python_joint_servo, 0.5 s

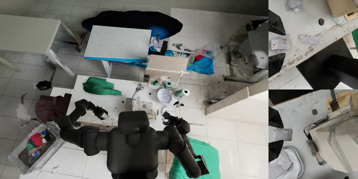R joints 49 -30 -10 -131 27 36 57, 169 -311 120, 18 27 -95, 84 -55 0, 29. L joints -25 58 -64 -70 -14 -35 -55, 227 291 48, -30 -40 -87, -81 58 1, 43. Camera 16 -14 1451, 34 0 -94, -2 -100 -1
right.servo_j([0.852, -0.531, -0.174, -2.289, 0.470, 0.634, 0.986])
right.gripper.move(0.029)
left.servo_j([-0.437, 1.010, -1.109, -1.225, -0.244, -0.616, -0.966])
left.gripper.move(0.043)

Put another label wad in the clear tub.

right.servo_j([0.890, -0.500, -0.275, -2.324, 0.379, 0.676, 0.974])
right.gripper.move(0.019)
left.gripper.move(0.044)
